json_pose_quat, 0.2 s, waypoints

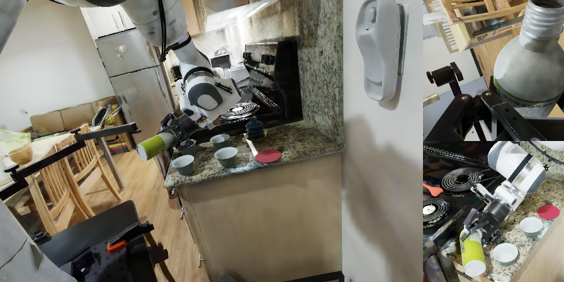R 385 419 106, -67 60 -44, 15 -48 -86, 64. Camera 229 -386 393, 36 85 -38, 85 -47 -23
{"arm": {"position": [0.385, 0.419, 0.106], "rotation": [0.448, -0.814, -0.243, 0.278], "gripper": 0.064}}

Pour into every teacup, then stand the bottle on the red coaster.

{"arm": {"position": [0.386, 0.421, 0.106], "rotation": [0.453, -0.816, -0.264, 0.243], "gripper": 0.024}}
